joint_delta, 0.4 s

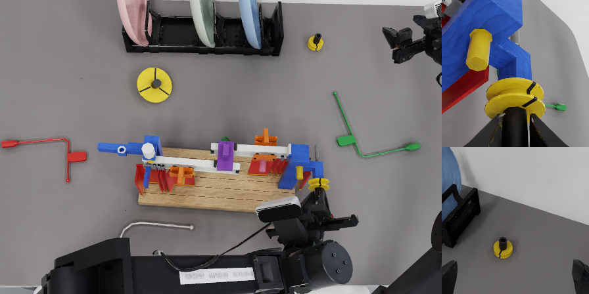R joints -20 104 96 -22 -40 -22, 533 -370 262, 81 35 -46, 41 -91 2, 71. L joints -81 120 83 6 -51 -72, 225 -204 145, 85 -39 -36, -4 -72 69, 15. Camera -5 9 853, 42 -4 -91, 0 -100 4

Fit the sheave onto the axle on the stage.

R517601550529484478493 L501496498498509498485
